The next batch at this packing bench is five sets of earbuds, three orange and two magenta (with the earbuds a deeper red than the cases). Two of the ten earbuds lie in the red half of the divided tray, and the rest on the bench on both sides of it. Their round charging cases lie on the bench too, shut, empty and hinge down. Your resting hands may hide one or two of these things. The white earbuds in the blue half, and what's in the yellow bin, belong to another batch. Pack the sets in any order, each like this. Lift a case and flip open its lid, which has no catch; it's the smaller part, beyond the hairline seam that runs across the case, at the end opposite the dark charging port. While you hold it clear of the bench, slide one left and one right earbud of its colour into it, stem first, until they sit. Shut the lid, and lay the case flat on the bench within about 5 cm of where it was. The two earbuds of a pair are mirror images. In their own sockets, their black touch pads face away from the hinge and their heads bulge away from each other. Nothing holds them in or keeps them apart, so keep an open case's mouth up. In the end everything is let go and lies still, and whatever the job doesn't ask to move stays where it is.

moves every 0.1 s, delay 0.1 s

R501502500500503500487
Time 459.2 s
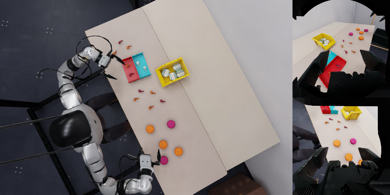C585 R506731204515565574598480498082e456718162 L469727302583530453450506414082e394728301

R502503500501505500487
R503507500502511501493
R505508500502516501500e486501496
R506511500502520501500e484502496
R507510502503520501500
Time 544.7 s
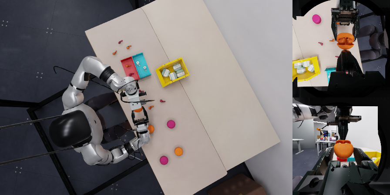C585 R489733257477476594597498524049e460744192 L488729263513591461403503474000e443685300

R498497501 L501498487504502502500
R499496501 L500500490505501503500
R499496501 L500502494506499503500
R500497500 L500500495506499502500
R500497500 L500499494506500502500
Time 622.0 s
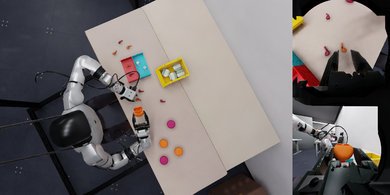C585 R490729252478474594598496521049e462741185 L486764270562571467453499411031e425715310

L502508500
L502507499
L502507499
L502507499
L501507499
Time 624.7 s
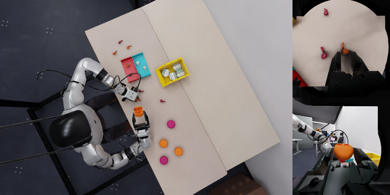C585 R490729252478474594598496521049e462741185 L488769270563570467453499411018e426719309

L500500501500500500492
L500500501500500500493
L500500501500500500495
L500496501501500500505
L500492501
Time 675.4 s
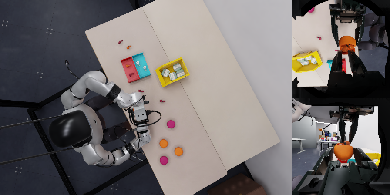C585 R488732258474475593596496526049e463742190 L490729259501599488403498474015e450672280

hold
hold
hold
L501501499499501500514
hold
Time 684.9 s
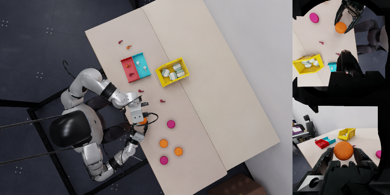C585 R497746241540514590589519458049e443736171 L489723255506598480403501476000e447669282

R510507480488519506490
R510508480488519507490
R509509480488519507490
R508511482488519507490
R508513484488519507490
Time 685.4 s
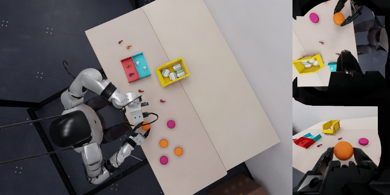C585 R501750233562534571569518430049e440735170 L489723255506598480403501476000e447669282

R507517489488519507490
R506520493488519507490
R504522496488518508490
R503523496488517508490
R502522496489515507490
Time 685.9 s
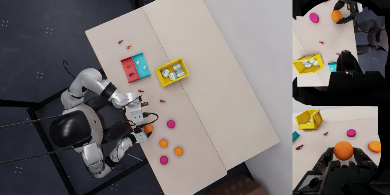C585 R505757229575550543544511411049e443740175 L489723255506598480403501476000e447669282

R502522495489514507490
R501515495492509504490
R500513496494506503490
R500512496494506502490
R501510498495505502490
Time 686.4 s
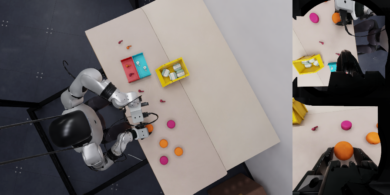C585 R506763228576559525528505404049e445744183 L489723255506598480403501476000e447669282

R501508498496503501490
R501508498497503501490
R501507498497503500490
R501506499
R500506499
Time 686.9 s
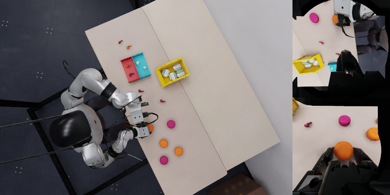C585 R507767228576562519523501403049e445746186 L489723255506598480403501476000e447669282

R500505499
R500503499
R500501500499500499520
R500500500499500499520
R499500500499500499516
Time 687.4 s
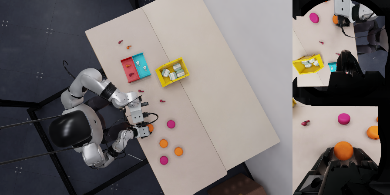C585 R507769228576562518522501402058e444746186 L489723255506598480403501476000e447669282

hold
hold
hold
hold
hold
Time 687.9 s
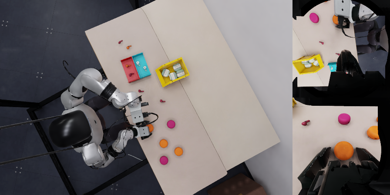C585 R507769228576562517522500402067e444746186 L489723255506598480403501476000e447669282

hold
hold
hold
R499495499
R497490499
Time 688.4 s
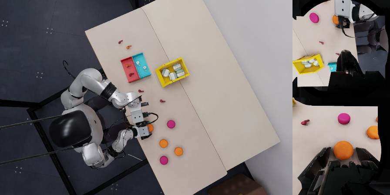C585 R507769228577562517522500402067e444746186 L489723255506598480403501476000e447669282

R494481498500499501500
R493474497500498501500
R502476499500492501500
R512481499500487500500
R525492499500482501500
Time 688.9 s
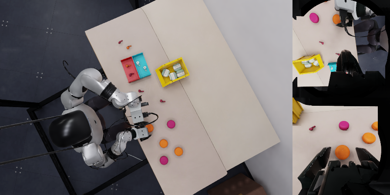C585 R506760227576561521527500404067e447745184 L489723255506598480403501476000e447669282

R533499500500480502500
R537504499500480502500
R536503498501481502500
R526501496501489501500
R523501497500491500500
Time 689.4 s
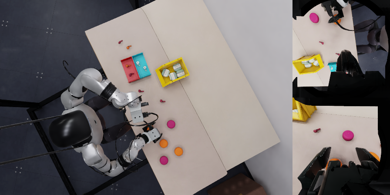C585 R519759228565562543556500417067e460736177 L489723255506598480403501476000e447669282

R522501498501490500500
R522499496500492499500
R519500496500493500500
R517498497500494499500
R517497495500496499500
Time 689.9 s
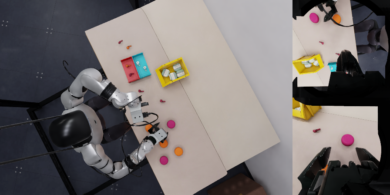C585 R526760229557563553568501427067e466732177 L489723255506598480403501476000e447669282

R514497495500497499500
R513496495500498499500
R514495496500498499500
R514495496500498498500
R512494495
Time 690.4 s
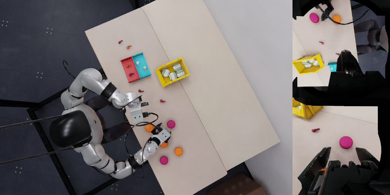C585 R530761229552563557573502432067e469730178 L489723255506598480403501476000e447669282

R510494495501499498500
R510493496
R510493496
R509493496
R508493496
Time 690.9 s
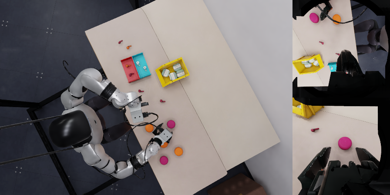C585 R531762229550563559575502434067e471729178 L489723255506598480403501476000e447669282

R508492496
R507492496
R507492496
R507492496
R507492497
R507492496
R507493497
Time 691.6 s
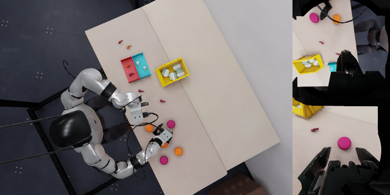C585 R531761229550563559575501434067e471729178 L489723255506598480403501476000e447669282

R506493497
R506493497
R506494497
R506494497
R505494497
R505494498
R505494498
R505493498
R505493498
R505494498
R505494498
R505494498
R505493498
R505494498
R504495498
R504495498
R504495498
R505498500500499499500
R507500502500497499500
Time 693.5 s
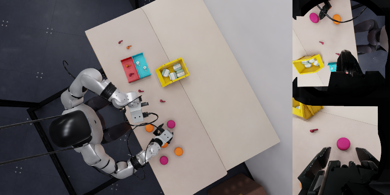C585 R532761228551563559575501434067e471729178 L489723255506598480403501476000e447669282

R510507505500495500500
R509514508500493500500
R507513506499495500500
R505512504499497500500
R505510505
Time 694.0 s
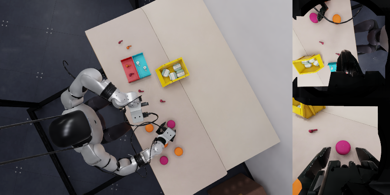C585 R536763231547562563580501439067e474729182 L489723255506598480403501476000e447669282

R505510505500498500500
R504508503
R504506503
R504506504
R504506505
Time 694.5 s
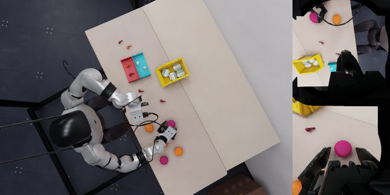C585 R537767233546562564581501441067e476729186 L489723255506598480403501476000e447669282

R502505503
R502503503
R502503503
R501502503500500500460
R500501502500500500460
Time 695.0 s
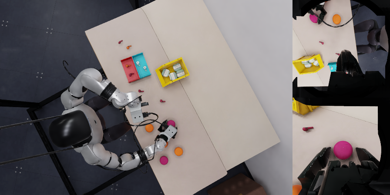C585 R538769234546562563581501441060e477730188 L489723255506598480403501476000e447669282

R500499502500499500460
R500499502500499500460
R500500502500499500460
R501499501500500500460
hold
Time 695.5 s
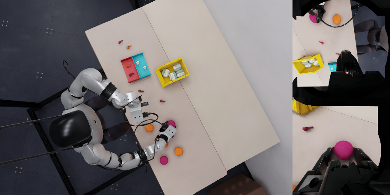C585 R538769234546562564581501441049e477730188 L489723255506598480403501476000e447669282

hold
hold
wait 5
R499496500
R498492500
R494478502505495499490
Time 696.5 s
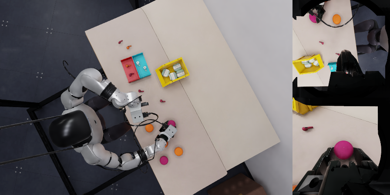C585 R538768234546563563581501441049e477729188 L489723255506598480403501476000e447669282

R492468502510492498490
R488460505515488497490
R485457508518486496490
R478461512519485495490
R472467514520485495490
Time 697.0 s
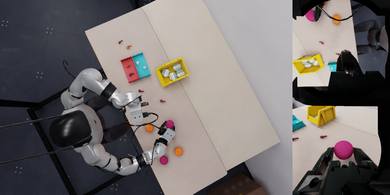C585 R533756235537551578589507454049e475728182 L489723255506598480403501476000e447669282

R466474516520484495490
R465477516519485494490
R475483512514490495490
R474484512514490495490
R469484513515489496490
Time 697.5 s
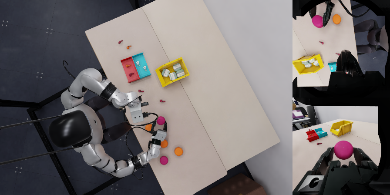C585 R520748241521529594596511475049e469731179 L489723255506598480403501476000e447669282

R475487511513491497490
R474485511513490496490
R469486512515488496490
R473489509512491497490
R472489510513490497490
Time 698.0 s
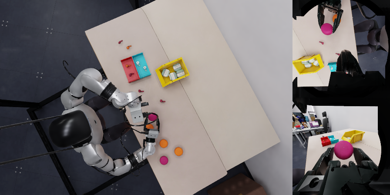C585 R508744247506509599599509493049e465735180 L489723255506598480403501476000e447669282

R467488511514488497490
R464487513516487497490
R468488511514488497490
R478491507510492498490
R483491507508493498490
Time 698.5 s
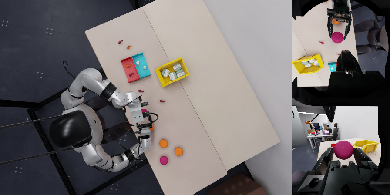C585 R495739252490490599599505511049e462739183 L489723255506598480403501476000e447669282

R483489509509493498490
R484486510510492498490
R487486509509492499490
R491488508508494500490
R494491506506495500490
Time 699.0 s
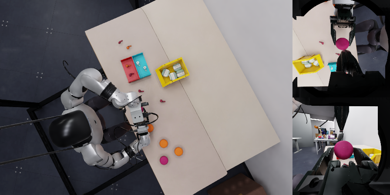C585 R490734256479479595598499521049e463741187 L489723255506598480403501476000e447669282

R496494504504497500490
R497496503503498501490
R497498501502498501490
R498499500
R498500500
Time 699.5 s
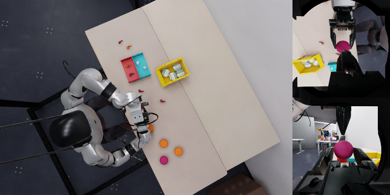C585 R489732258475475594597497525049e464741189 L489723255506598480403501476000e447669282

hold
R498500500
R498500500
R498500500
R498500500
R498500500
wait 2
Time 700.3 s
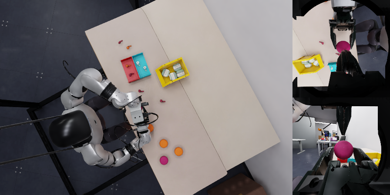C585 R489732258474475593597497526049e464741189 L489723255506598480403501476000e447669282

hold
L501502499500499499500
L503504498
L502509496
L501513494
L500512496
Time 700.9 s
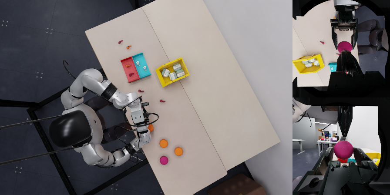C585 R489732258474474593597497526049e464741189 L490725255508598481403503475000e448670282

L499510498
L499508500
L498507502
L498504503
L498502504
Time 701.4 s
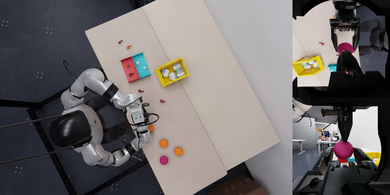C585 R488732258474475593597498526049e464741189 L490728255508598480403503476000e448671283

L497501506
L497500508
L497501509
L497502509
L496504510
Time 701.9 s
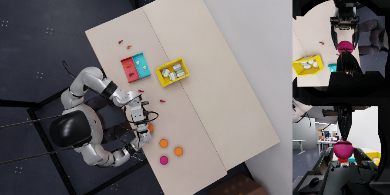C585 R488732258474475593597498526049e464741189 L490727256508597479403503476000e447671284

L496505511
L496507510
R500498499 L496508509
L497509506
L497510505
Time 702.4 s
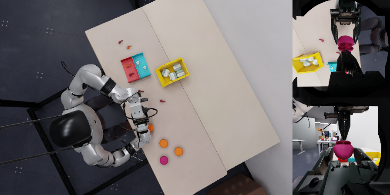C585 R489732258475475593597498526049e464741189 L489727260509597480403504475000e446671287

R499498500 L497510504
R499497501 L497510502
L497504503
L496500507
L496498510
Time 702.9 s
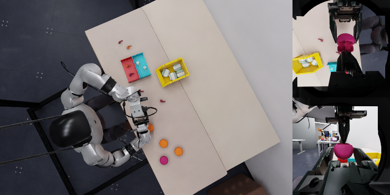C585 R489732258474474593597497526049e464741189 L489729261509597479403503476000e445672288

L496497511
L497499509
R500503500 L498499502
R500503500
R500502500
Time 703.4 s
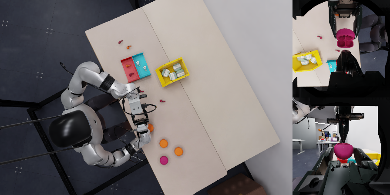C585 R488731258474474593597497526049e464741189 L487728264508598480403502475000e444672289

R500502500
R500503500
R500503500
R500502500
R500502500
R500502500
R500503500
R500502500
R500502500
R500502500
R500502500
R500502500
R500502500
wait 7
L500498502499497499500
L500497503499495498500
L498500509497488497500
L495504513495484495500
L493508518494480494540
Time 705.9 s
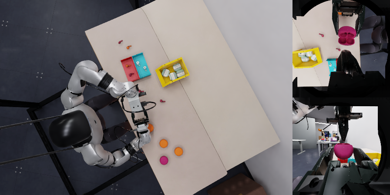C585 R488731258474474593597497526049e464741189 L488727267513597480406506467000e441672291

L491513520494480495540
L491516521495480495528
L491516520495480494509
L490518519494480494500
L489519519494480494500
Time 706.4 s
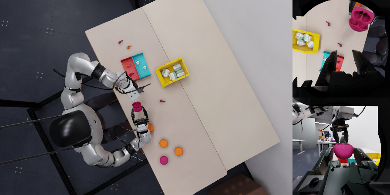C585 R488731258474474593597497526049e464741189 L485732278531593480423512438040e432675301

L489520519494480494500
L489520518494480494500
L489519518494480494500
L490519517494480494500
L490519518494480494500
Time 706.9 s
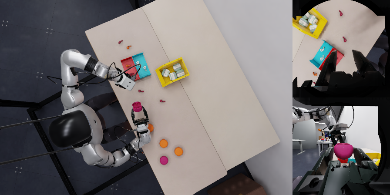C585 R488731258474474593597497526049e464741189 L481740289548587486449514415040e422682307

L490519517494481494500
L490519518494481493500
L491519518494481493500
L492518517494481493500
L492517517494481493500
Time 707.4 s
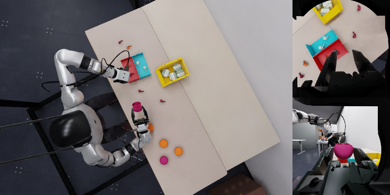C585 R488732258474474593597497526049e464741189 L476748299560580496480510403040e412688309

L494516514495483494500
L495516511495484494500
L498510505497490496500
L499510502497491497500
L499512500497492497500
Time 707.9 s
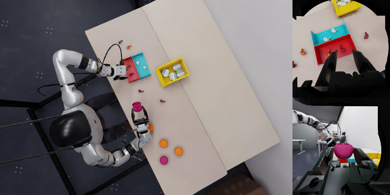C585 R488732258474474593597497526049e464741189 L474754307566574508504506400040e410691310

L498512499496493498500
L499509499497494498500
L500509498497494499500
L499511498497494499500
L499510498497494499500
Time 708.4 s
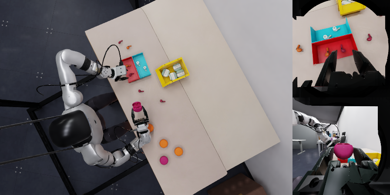C585 R488732258474474593597497526049e464741189 L475757307569572511513503401040e412693311

L499510499497494499500
L498508499497495500500
L498507499498496500500
L497505498
L497504498
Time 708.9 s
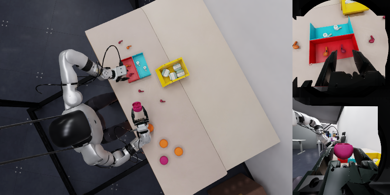C585 R488732258474474593597497526049e464741189 L475760307570570515520501402040e415694311

L497503498
L496504497
L496504497
L496504497
L496504498
L496504498
L496504497
L496504497
L496504497
L496504497
L496504497
L497503498
L498503498
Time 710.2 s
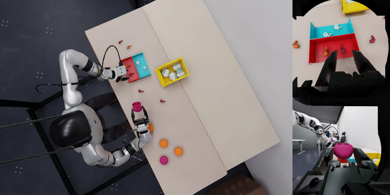C585 R488732258474474593597497526049e464741189 L475760307569570515521501402040e415695311

L498503498
L498502499
L498501499
L498501499
L498501499
L499501499
L499501499
L498501499
L499501499
L499501499
L499503499499500501495
L500505499499500501495
L501507500499500501492
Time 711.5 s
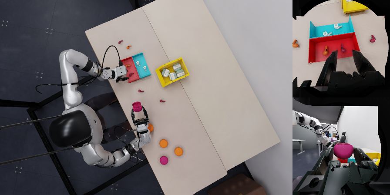C585 R488732258474474593597497526049e464741189 L475761307569571515521500402037e415695311

L501508501500500500494
L501508501
L501508501
L502507501
L502507500
